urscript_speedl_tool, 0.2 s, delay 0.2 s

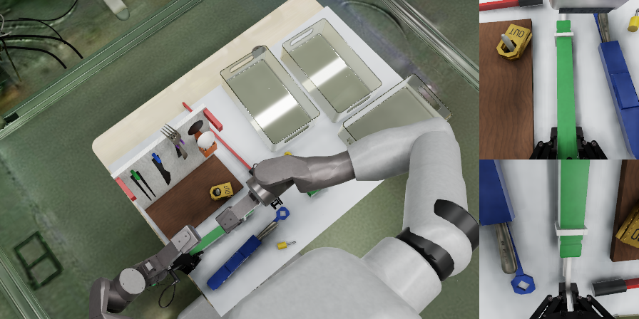R 72 1182 281, 4 99 12, -60 -7 80, 6. L -112 1188 142, 52 76 38, 60 -1 -80, 23. Camera 1206, 0 95 31, 100 0 0

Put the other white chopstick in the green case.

speedl(in_tool([0.037, -0.001, -0.003, 0.00, 0.00, 0.00]), a=5) # right
rq_move(255) # right
speedl(in_tool([0.000, 0.000, 0.000, 0.00, 0.00, 0.00]), a=5) # left
rq_move(255) # left
